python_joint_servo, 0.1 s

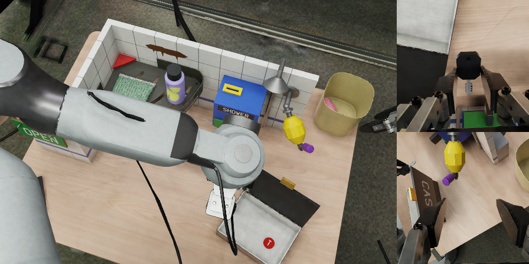R joints 62 61 -128 77 105 -21 -53, 537 -123 264, -3 56 -83, 81 -47 -35, 59. L joints -28 -49 81 -120 27 -5 70, 381 106 129, 24 -1 -97, -1 100 -1, 25. Camera 83 78 994, 41 14 -90, 32 -95 0
right.servo_j([1.080, 1.057, -2.227, 1.349, 1.840, -0.375, -0.930])
right.gripper.move(0.059)
left.servo_j([-0.481, -0.849, 1.413, -2.091, 0.467, -0.089, 1.224])
left.gripper.move(0.025)

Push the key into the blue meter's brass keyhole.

right.gripper.move(0.060)
left.servo_j([-0.523, -0.834, 1.390, -1.951, 0.442, -0.240, 1.184])
left.gripper.move(0.000)
